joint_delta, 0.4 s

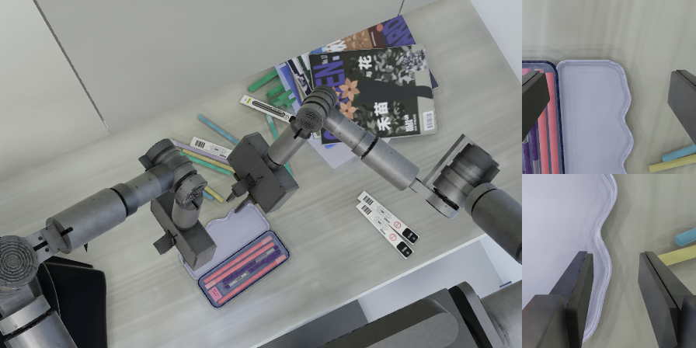R joints 145 -93 -125 -54 62 88 -66, 452 43 43, -12 61 -78, 98 19 0, 23. L joints -19 84 34 -90 70 -73 5, 391 193 133, -4 21 -98, 98 21 1, 56. Camera 55 158 1535, 28 -12 -95, -40 -91 0

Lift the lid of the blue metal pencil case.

R495489492522495483490497 L512537497532493502500501
